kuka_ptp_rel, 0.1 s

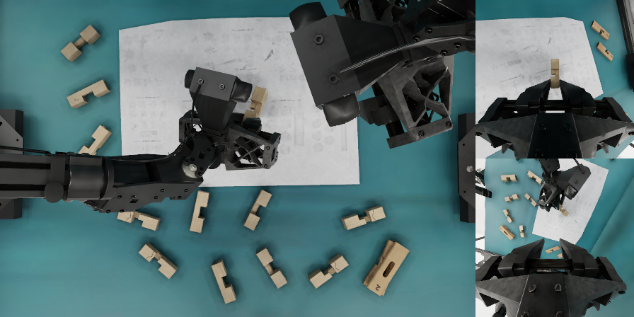R joints -21 -7 8 11 79 -40, 87 -118 266, -12 24 -96, 95 32 -4, 35. L joints -3 23 19 -125 -35 56, 74 -13 51, 45 -41 -79, -27 -91 32, 19. Camera -4 6 698, 2 0 -100, 1 -100 0

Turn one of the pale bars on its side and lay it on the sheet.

R: PTP_REL {A1 -0.07, A2 -0.28, A3 0.03, A4 0.11, A5 0.00, A6 -0.12}
R: GRIP(35.0)
L: PTP_REL {A1 -1.68, A2 2.01, A3 -0.28, A4 0.00, A5 -4.29, A6 -0.83}
L: GRIP(0.0)
